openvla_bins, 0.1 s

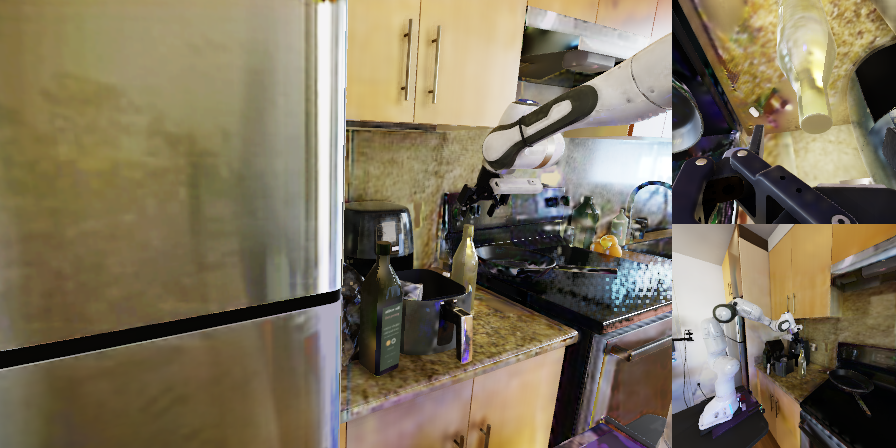R 424 -23 1035, -11 80 59, -98 2 -20, 88. Camera 507, 1 -98 -22

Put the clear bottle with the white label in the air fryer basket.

128 128 128 128 128 129 255
